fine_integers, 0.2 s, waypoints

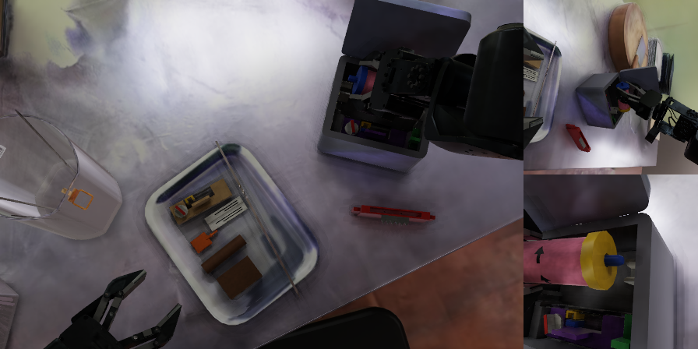R 465 -199 132, 41 22 -88, -83 50 -26, 43. L 246 149 211, 49 -79 -37, -85 -53 0, 53. Camera 206 25 1006, 19 -5 -98, -26 -97 0
46453,-19915,13182,-13661,22766,-275,4269,24561,14852,21134,19545,-10780,13201,5308

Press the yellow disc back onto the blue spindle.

46267,-20007,12161,-13673,22774,-250,0,24560,14854,21133,19531,-10780,13193,5376
